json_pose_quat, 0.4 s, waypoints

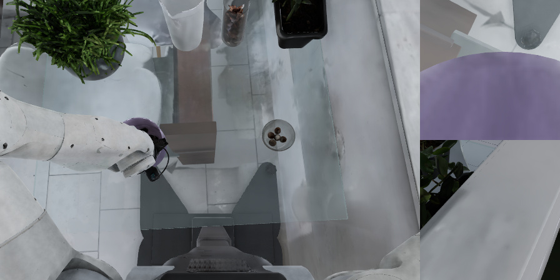R 563 -500 409, 72 41 -56, 50 -87 1, 80. L 303 210 22, 14 8 -99, -50 87 0, 14. Camera 157 12 855, 22 0 -97, 0 -100 0
{"right": {"position": [0.563, -0.500, 0.409], "rotation": [0.117, -0.852, -0.231, -0.455], "gripper": 0.080}, "left": {"position": [0.303, 0.210, 0.022], "rotation": [0.076, -0.258, 0.963, 0.021], "gripper": 0.014}}

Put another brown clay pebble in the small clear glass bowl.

{"left": {"position": [0.297, 0.207, 0.076], "rotation": [0.076, -0.259, 0.963, 0.022], "gripper": 0.004}}
